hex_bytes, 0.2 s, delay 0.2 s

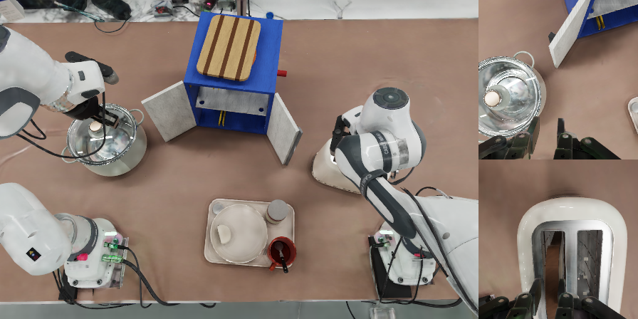R 375 867 312, 16 99 -6, 30 1 95, 21. L -342 665 351, 7 98 16, 91 0 -41, 22. Camera 1036, 0 94 35, 100 0 0

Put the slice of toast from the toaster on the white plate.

8008008008078027FDC11800800800800800800C09
